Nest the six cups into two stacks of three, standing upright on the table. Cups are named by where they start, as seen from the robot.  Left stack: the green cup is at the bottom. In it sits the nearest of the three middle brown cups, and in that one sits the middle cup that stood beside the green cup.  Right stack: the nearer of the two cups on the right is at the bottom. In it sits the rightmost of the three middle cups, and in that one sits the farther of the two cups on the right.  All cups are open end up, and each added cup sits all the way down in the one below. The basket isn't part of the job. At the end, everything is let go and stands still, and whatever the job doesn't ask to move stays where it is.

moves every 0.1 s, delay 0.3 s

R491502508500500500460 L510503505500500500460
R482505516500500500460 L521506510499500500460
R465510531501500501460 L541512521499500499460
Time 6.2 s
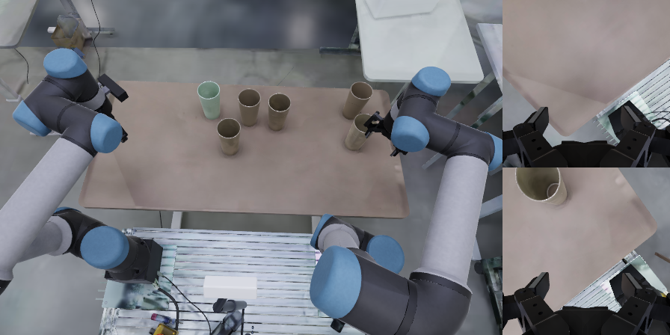C565 R603711367499600500572500430085 L398708375501600501574500433085

R450515543 L558517529
R437518554501500501460 L573521537499500499460
R428521561501500501469 L582524541498500499468
R423522564501500501484 L588525543498500499482
R420523566501500502487 L591526544498500499487
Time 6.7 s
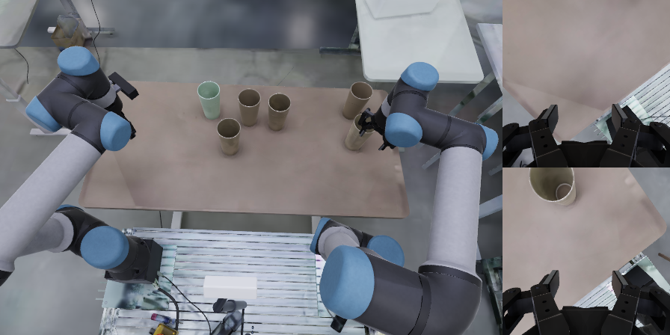C565 R596713373499600500572501430055 L406710379502600501574499433057

R419524567501500502491 L592527544498500499491
R419524567 L593527545
R419525567502500502500 L592529545498500499500
R419527567 L592530545
R421529565 L589532543498500498500
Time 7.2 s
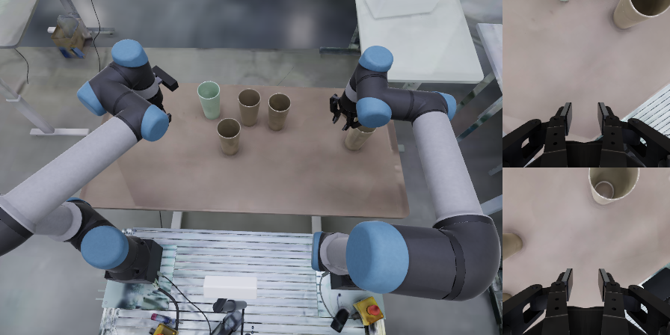C565 R575719393498600502572503430032 L432717392503600499574497433032

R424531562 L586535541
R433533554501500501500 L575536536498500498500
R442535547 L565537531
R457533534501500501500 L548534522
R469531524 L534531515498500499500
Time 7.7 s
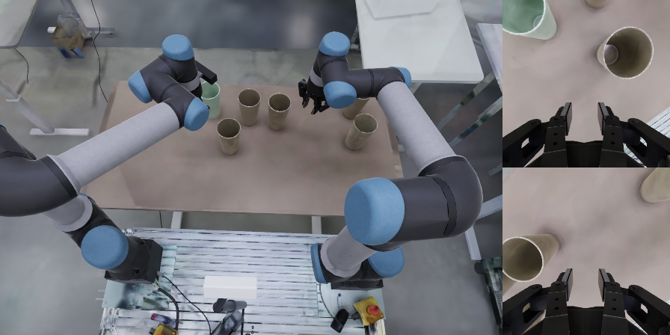C565 R552726414496600503572505430032 L459726405504600497574495433032

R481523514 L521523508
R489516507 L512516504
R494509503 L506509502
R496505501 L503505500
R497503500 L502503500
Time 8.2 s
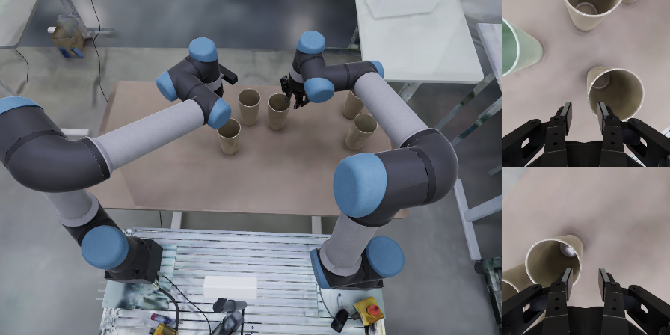C565 R541735425496600505571506430032 L473735411505600496574493433032

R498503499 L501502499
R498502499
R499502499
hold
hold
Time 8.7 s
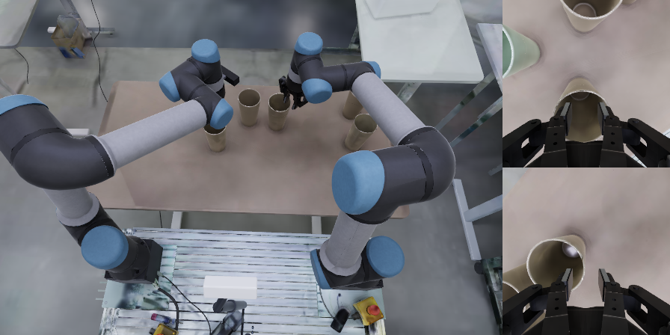C565 R539737425496600505571506430032 L474737411506600495574493433032

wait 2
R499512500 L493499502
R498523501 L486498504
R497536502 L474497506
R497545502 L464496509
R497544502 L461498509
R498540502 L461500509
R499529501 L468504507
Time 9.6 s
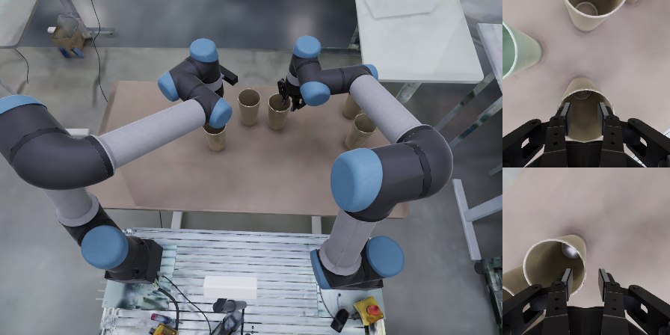C565 R539743426495600505572507430032 L471737412506600495574493433032

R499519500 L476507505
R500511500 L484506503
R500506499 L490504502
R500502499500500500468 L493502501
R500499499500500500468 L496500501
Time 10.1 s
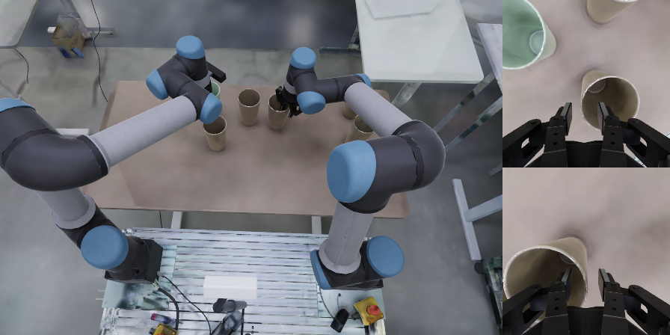C565 R538752426495600505572507430032 L463737415506600495574493433032

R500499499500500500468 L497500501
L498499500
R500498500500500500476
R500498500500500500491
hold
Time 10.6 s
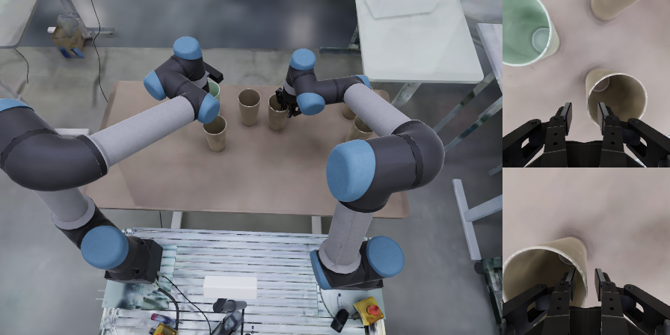C565 R538753426495600505572506430017 L461738415506600495574493433032

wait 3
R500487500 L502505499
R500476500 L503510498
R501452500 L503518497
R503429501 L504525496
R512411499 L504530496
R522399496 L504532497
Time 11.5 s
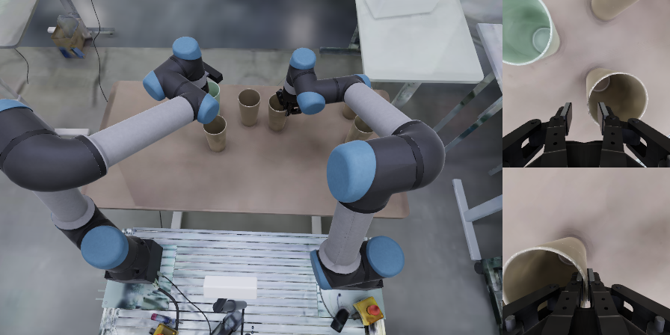C565 R538751426496600504572506430005 L460739415506600495574493433032

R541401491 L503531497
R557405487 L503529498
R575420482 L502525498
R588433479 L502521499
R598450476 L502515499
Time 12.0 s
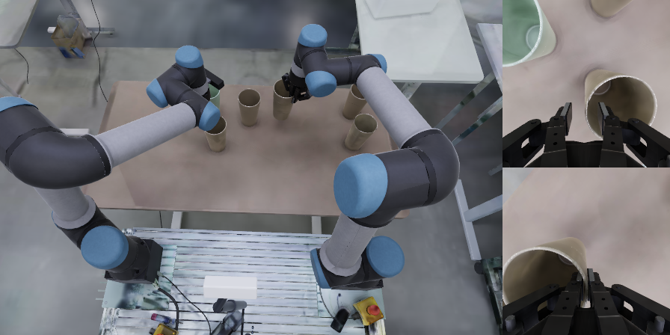C565 R543727424496600504572506430005 L461746414506600496574493433032

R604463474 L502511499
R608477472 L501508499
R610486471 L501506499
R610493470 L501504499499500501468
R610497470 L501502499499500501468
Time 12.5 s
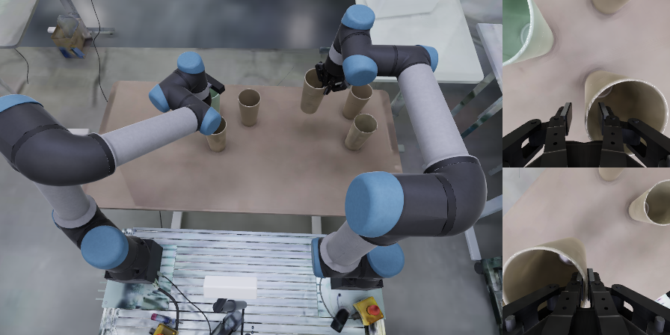C565 R568708418495600504572506430005 L461751414506600496574493433032

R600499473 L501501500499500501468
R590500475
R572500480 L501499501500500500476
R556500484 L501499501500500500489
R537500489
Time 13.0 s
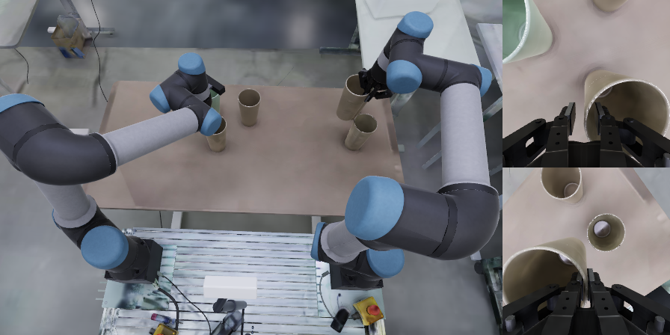C565 R603706408495600504572506431005 L461752414505600495574493433011

R523499493
R513499496
R507499498
R504499498
R502499499
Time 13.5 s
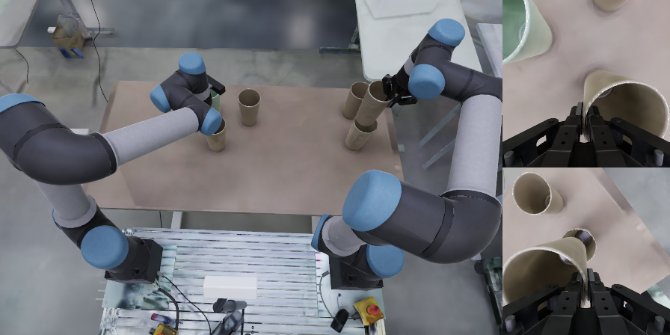C565 R616707404495600504572506431005 L462752414505600495574493433005

R501499499
hold
hold
hold
hold
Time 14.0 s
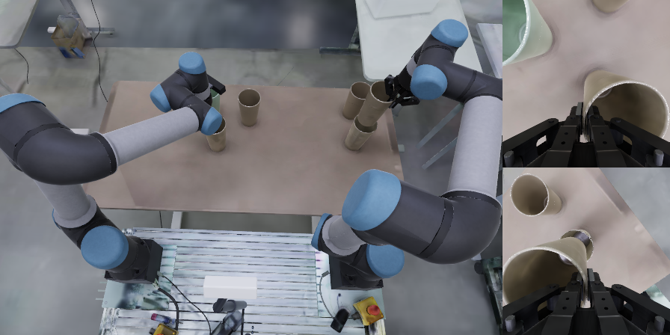C565 R617706403495600505572507430005 L462751414505600495574493433005

hold
R501505500 L500489500
R502509500 L500478500
R503519500 L500453500
R504527500 L500430500
R504539499 L500409500
R504548499 L500395500
R503554500 L499387500
R503557500 L499383500
R502556500 L493405525
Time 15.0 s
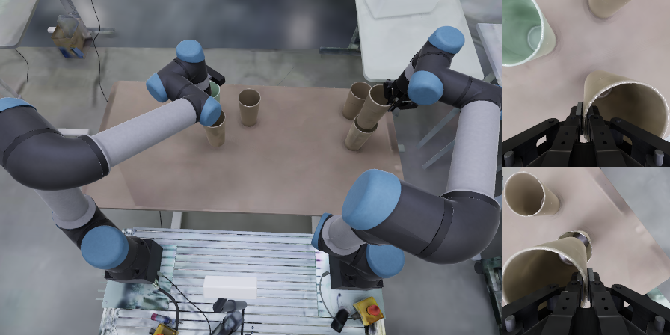C565 R618712403495600505572507430005 L462737414505600494574493434005

R501554500 L486429549
R501549500 L480457574
R500544500 L476480591
R500537500 L476494591
R500532500 L477502587
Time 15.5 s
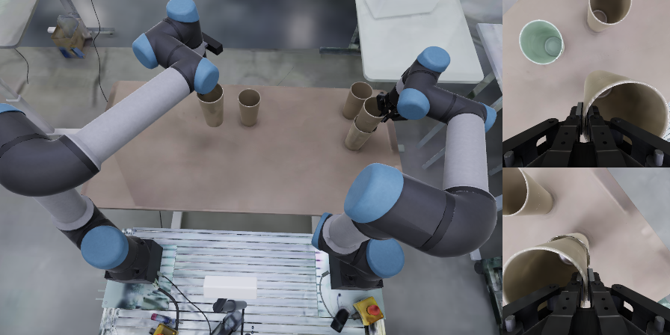C565 R618728403495600505572507430005 L461708419505600495574493433005

R500525500 L480504571
R500520500 L484505557
R500514500 L488504538
R500510501 L492502523
R500507501 L494501513
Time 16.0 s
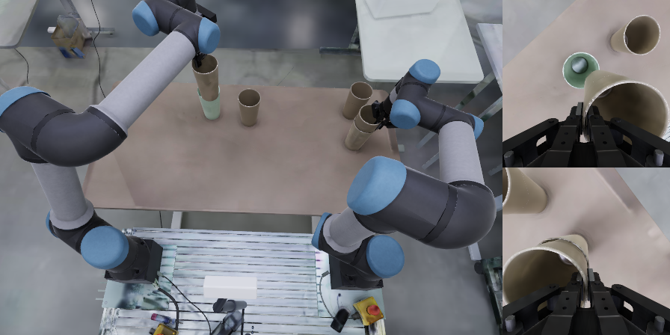C565 R618738403495600505572507430005 L456705444505600495574493433005

R500505501 L496501507
R500503500 L497500504
R500503500 L497500502
R500502500 L498500501
hold
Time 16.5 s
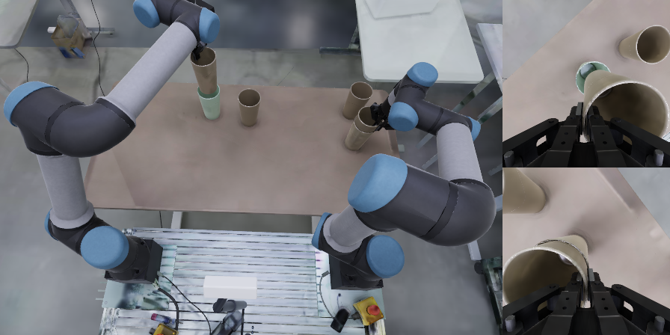C565 R618741403495600505572507430005 L455705452505600495574493433005

hold
hold
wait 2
R500500500500500501527 L500506501
R500499500500500501527 L500512502
R501484499500500501527 L500524504
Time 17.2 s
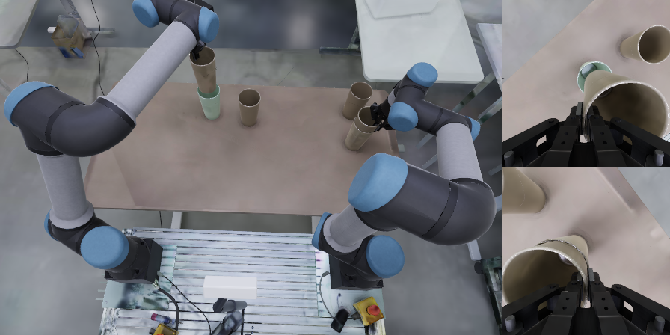C565 R618741403495600505572507430005 L454705452505600495574493433005

R502470498500500500527 L500535505
R503447510500500500521 L500548505
R505429522500500500507 L500558504
R506438551 L499562503
R505453575 L499564501
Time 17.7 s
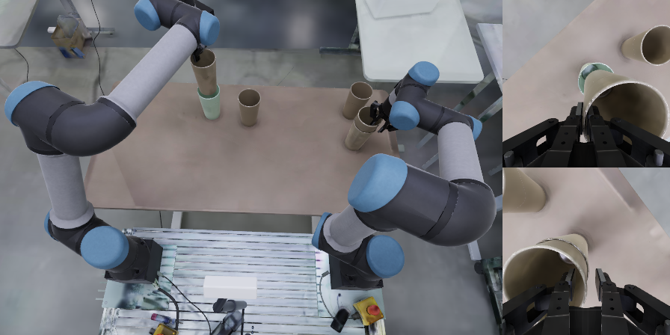C565 R618739403494600504571507430028 L454710453505600495574493433005

R504481592 L499560500
R503503602 L499556500
R502525591 L500548500
R501540577 L500541500
R500542554 L500532499
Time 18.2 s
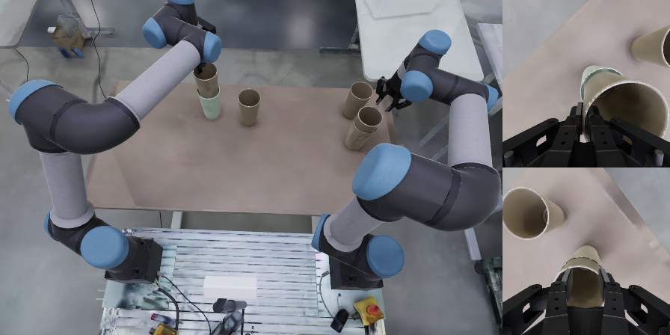C565 R621724418494600504571507430032 L454727454505600495574493433005

R500540535 L500525499
R500528521 L499517499
R500517511 L500511499
R499508506 L500507499
R499503503 L500505499
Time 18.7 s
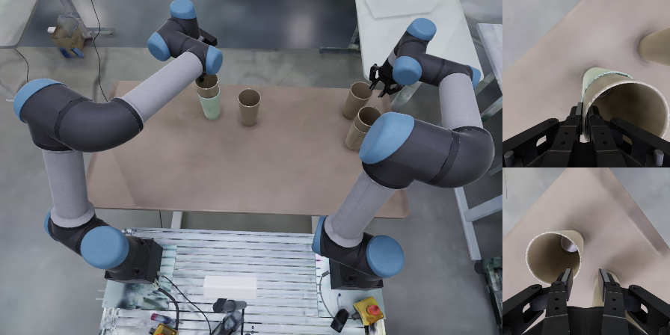C565 R622735439494600504571507430032 L454738454505600495574493433005

R499501502 L500504499
L500503499
L500503499
hold
hold
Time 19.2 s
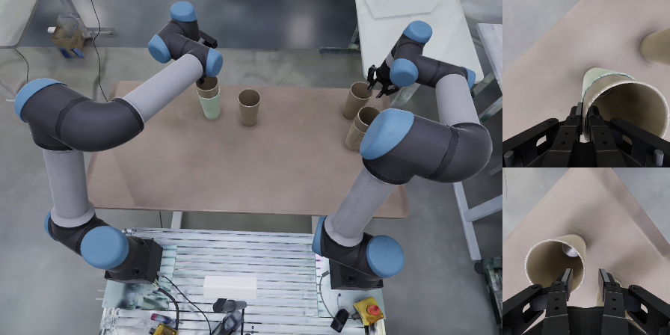C565 R622738441494600505571507430032 L454740454505600495574493433005

hold
hold
R500504500 L500499500500500500527
R499509500 L500498500500500500527
R498517500 L499486500500500500527
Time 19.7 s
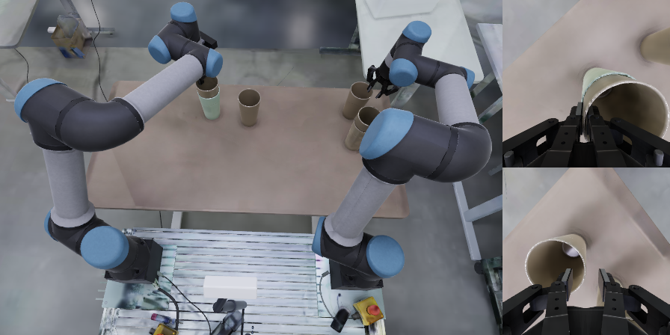C565 R622738441494600504571507430032 L454740454505600495574493433005

R497525500 L498474501500500500527
R497530500 L505451501500500500522
R497532500 L511431502500500500508
R498531500 L536435499501503500500
R498529499 L560445495501506500500
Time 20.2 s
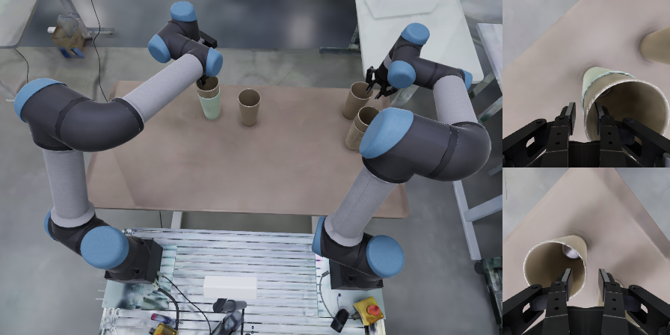C565 R622741442495600505571507430032 L454739454505600495574493433028

R498524499 L580465491501510500500
R498520499 L594484489501513499500
R499515498 L597504488500516499500
R499510498 L596519488500518499500
R499507498 L580531489500519500500
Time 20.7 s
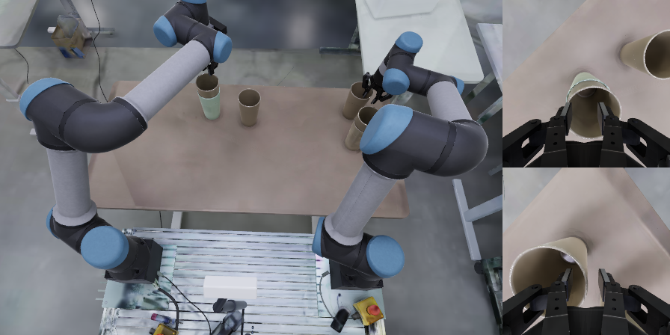C565 R621749442495600505571507430032 L466724453505600495571493430032

R499505498 L564540491500520500500
R499503498500500500468 L544538494500518500500
R500501498500500500468 L528535496500517500500
R500501498500500500468 L517524498500512500500
L509515499500508500500
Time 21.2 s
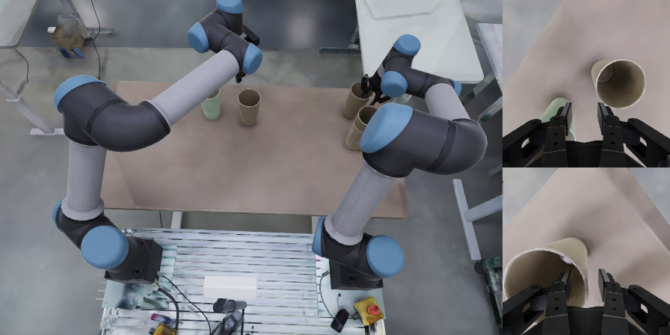C565 R621751442495600505571507430032 L490730449504600494558493419032

R500499499500500500476 L505508499500505500500
R500499499500500500491 L503503499
L503501499
L502500499
L502500499
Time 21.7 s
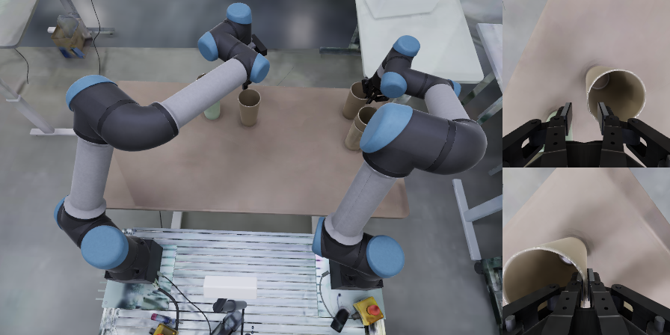C565 R621752442495600505571507430004 L495737449503600493548493413032

hold
hold
hold
hold
R500489500 L501504500
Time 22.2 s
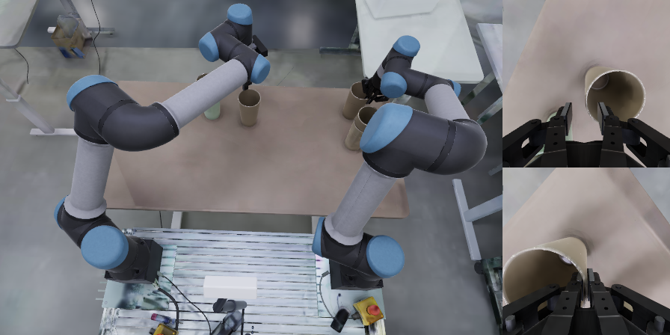C565 R621752441495600505571507430004 L496738448503600493547493412032

R500479501 L501510500
R501457501 L502518499
R501438502 L502525499
R501419502 L502529498
R501405502 L502531498
R501397502 L502530498
R501392502 L501528498
R501390501 L501523498
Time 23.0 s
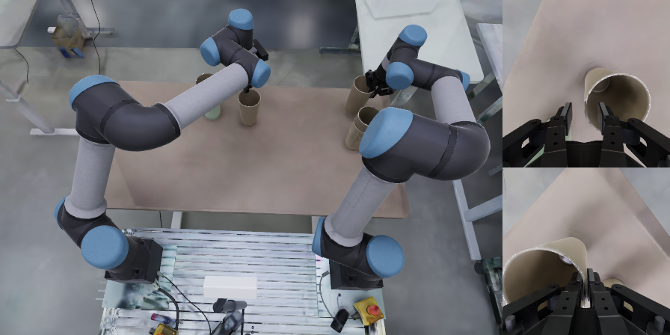C565 R621739441494600504571507430004 L497743448503600493547493412032

R501389501 L500519499
R500389499 L500513499
R500389496 L500509499
R499406474 L499506499
R498423452 L499504499
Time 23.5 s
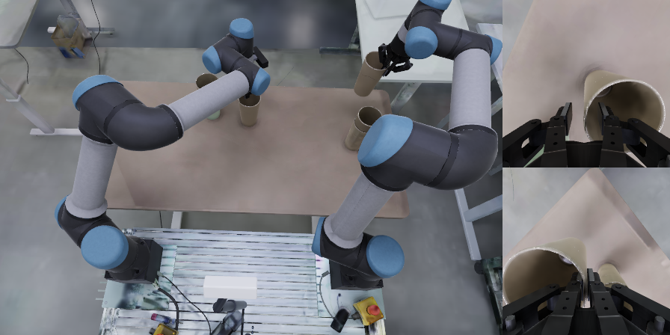C565 R621708442494600504571507430004 L497750448503600493547493412032

R497448429 L499501500500499500468
R497468413 L499499500500499500468
R496492408 L499499500500499500468
R496511407
R497529425 L499499500500500500476
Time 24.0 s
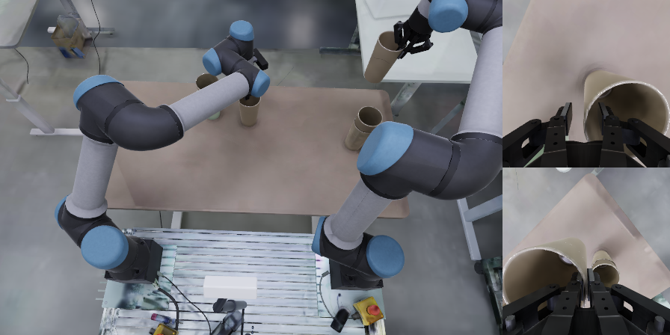C565 R620682432495600504572507430004 L497752447503600493547493412032

R498542443 L500499500500500500490
R499543464 L500499500500500500495
R499539479 L499499500500500500495
R500528489 L499499500500500500495
R500517495
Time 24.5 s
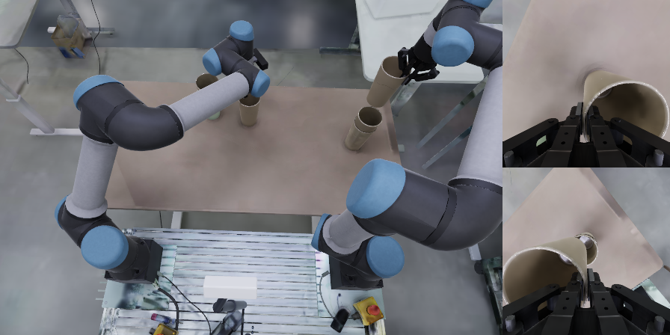C565 R618686407495600504572507430004 L497752447503600493547493412005

R501509498
R501504500
R501502501
hold
hold
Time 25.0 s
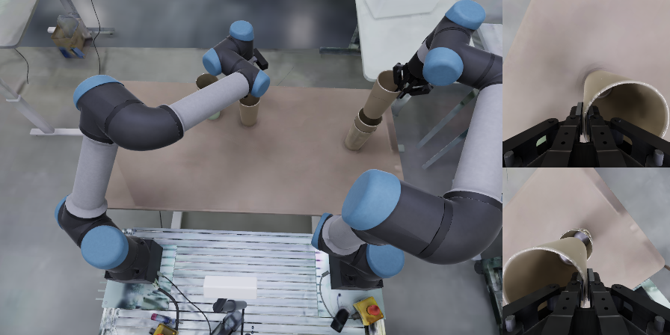C565 R618694403495600505572507431004 L497752447503600493547493412005

hold
hold
hold
hold
R500505500 L500488501
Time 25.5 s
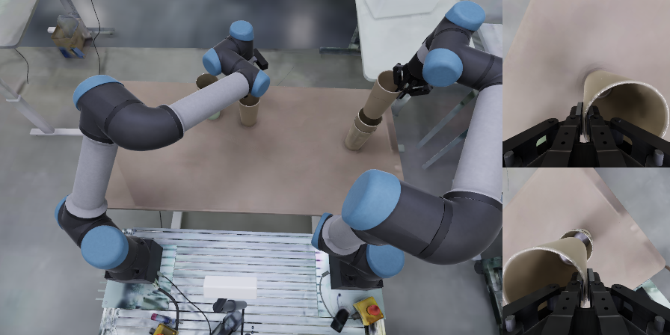C565 R618694403495600505571507430004 L497752447503600493547493412005

R501510500 L500477501
R501519500 L501453501
R501528500 L501431501
R501538500 L501411501
R501547499 L501397501
R501552499 L501389501
R501556499 L501385501
R500555499 L495385501
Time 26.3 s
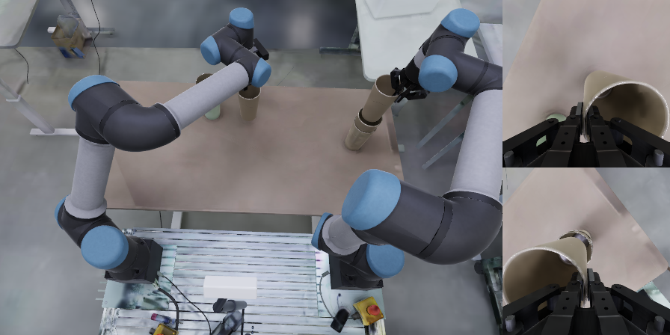C565 R618700403495600505571507430004 L497737447502600493547492412005

R500553500 L490386502
R500548500 L463414506
R500543500 L438441510
R500537500 L418469513
R500532499 L405488515
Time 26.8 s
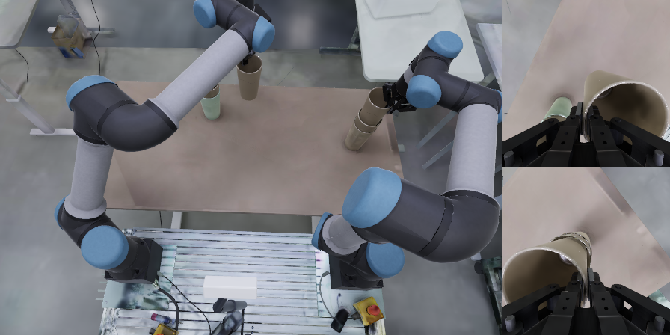C565 R618716403495600505571507430004 L496703448503600493547493412005

R500525499 L407497515
R500519499 L413503514
R500513500 L430504511
R500508500 L445504509
R499505500 L464503506
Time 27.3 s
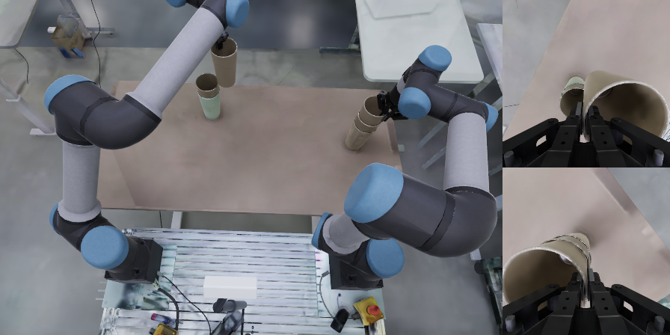C565 R618726403495600505571507430004 L473693452503600493547493412005

R499504500 L478501504
R499503500 L489500503
R499502500 L495500502
L498500501
hold
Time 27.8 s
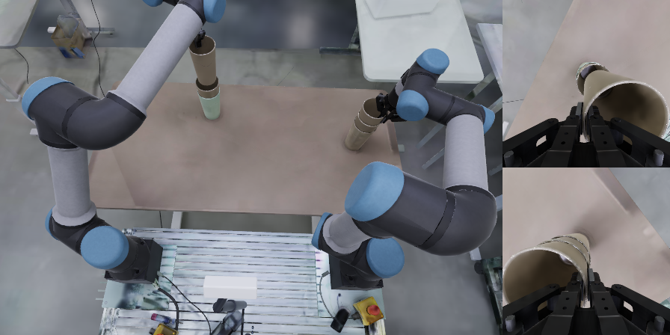C565 R618728403495600505571507430004 L457694455503600493547492412005

hold
hold
hold
R500501500
R500502500
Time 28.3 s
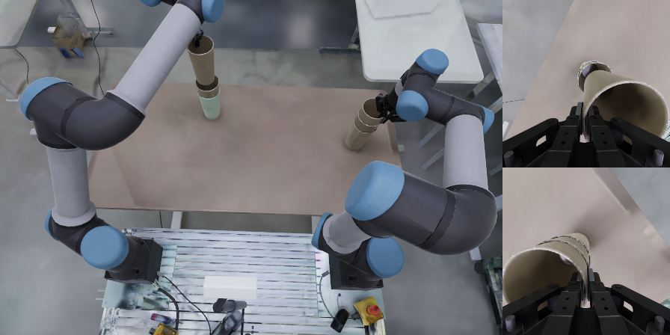C565 R618729403495600505571507430004 L456694455503600493547493412005

R500503500
R500503500
R500503500
R500502499
R500502499
R500502499
R500502499
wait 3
R500501499500500500527 L501507501
R500500499500500500527 L501515502
R501486499500500500527 L501531503
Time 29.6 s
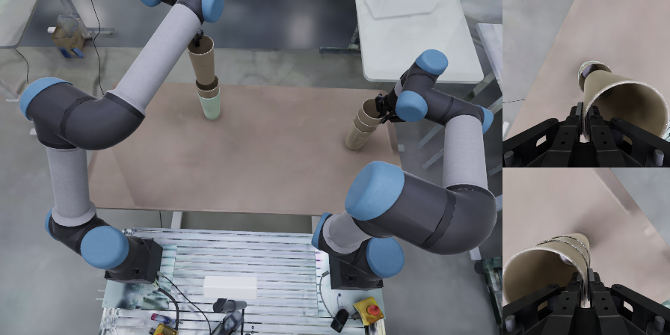C565 R618729403495600505571507430004 L456694455503600493547493412005

R502472498500500500527 L501545503
R503446492500500500521 L500558502
R504424487500500500507 L500567502
R501427462 L500568501
R497437439 L500566501
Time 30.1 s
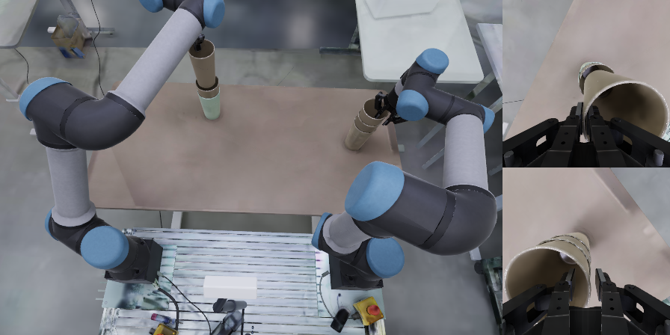C565 R618726403494600504572507430031 L457702456503600493547493412005

R494454427501500499540 L499558500
R492468423501500499540 L499550500
R493480433501500499540 L499540500
R494488445501500500540 L499532500
R497493463501500500540 L500522500
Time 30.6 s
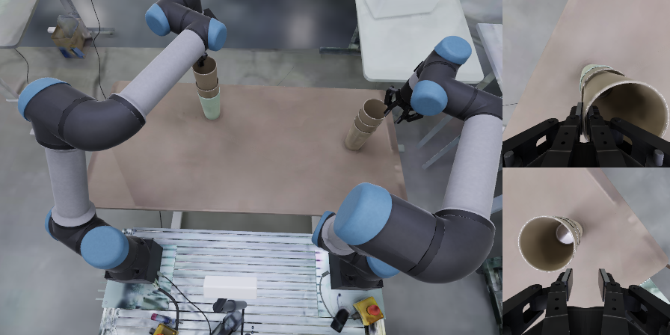C565 R617709391494600504572507431032 L457719456503600493547493412005

R498496477500500500531 L500516501
R499497488500500500516 L500511501
R500498494500500500513 L500508501
R501498497500500500509 L500506501
R501498498 L500505501
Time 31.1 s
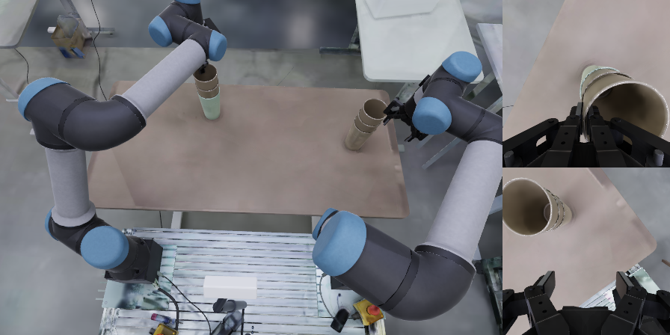C565 R615705376494600505572507431074 L457727456503600494547493412005

R501499498 L500505501
L499504500
L499502500
hold
hold
